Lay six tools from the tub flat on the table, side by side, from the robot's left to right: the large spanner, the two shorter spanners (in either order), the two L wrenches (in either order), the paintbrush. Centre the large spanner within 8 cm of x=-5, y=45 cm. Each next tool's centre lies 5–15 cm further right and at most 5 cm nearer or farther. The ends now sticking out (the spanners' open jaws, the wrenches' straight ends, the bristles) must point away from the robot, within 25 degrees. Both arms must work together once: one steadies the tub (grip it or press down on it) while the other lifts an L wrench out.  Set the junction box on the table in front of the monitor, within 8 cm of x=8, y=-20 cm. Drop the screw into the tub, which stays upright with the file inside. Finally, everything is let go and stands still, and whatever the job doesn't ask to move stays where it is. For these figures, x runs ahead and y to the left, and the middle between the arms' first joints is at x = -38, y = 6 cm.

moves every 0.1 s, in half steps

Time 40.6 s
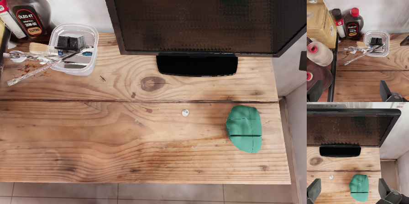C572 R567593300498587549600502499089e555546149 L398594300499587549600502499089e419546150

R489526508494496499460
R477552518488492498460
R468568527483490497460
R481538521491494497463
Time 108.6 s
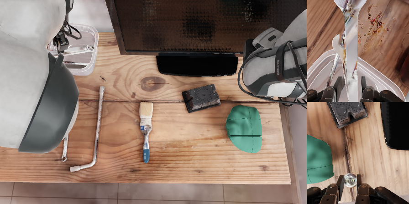C572 R579693326500600500513500599024e568535259 L416693361477595480450506586034e449563275

L493530497
L498514500
L500508500
L500506500
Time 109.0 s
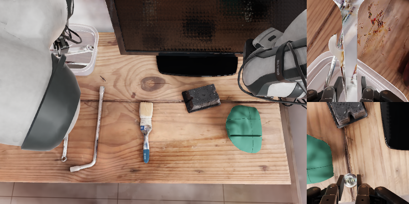C572 R579693326500600500513500599024e568535259 L415697360477595480450506587034e449565276

L500504500
L500502502500498500467
L500500502500498500467
L500500502500500500470
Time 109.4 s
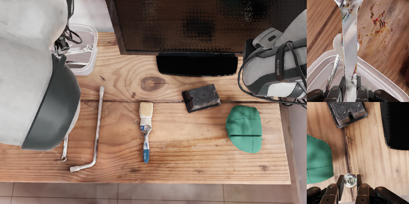C572 R579693326500600500513500599024e568535259 L415698359477595479449507586020e449565276

L499502506502502500480
L499502504502500500482
L499502504502500500482
L499502504502500500482
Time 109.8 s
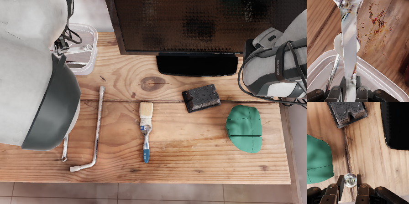C572 R579693326500600500513500599024e568535259 L415697360477595480450507586019e448565276

hold
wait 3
L498480502
L496458501
L493426485
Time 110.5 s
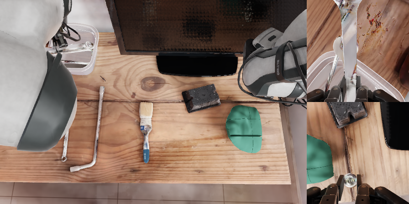C572 R579693326500600500513500599024e568535259 L414692361478596481450505586019e448562274

L492412465
L496408452
L494406450
L492404449
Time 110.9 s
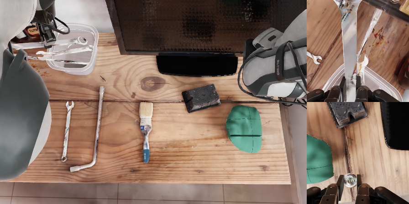C572 R579693326500600500513500599024e568535259 L413673353478596481450505587019e446548265

L492402449
L497444466
L499484484
L499510496
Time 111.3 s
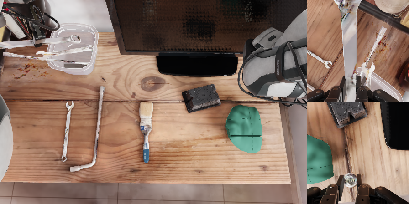C572 R579693326500600500513500599024e568535259 L412664348477595481450505587019e443539258

L502504500
L502492500
L497494494
L499500496
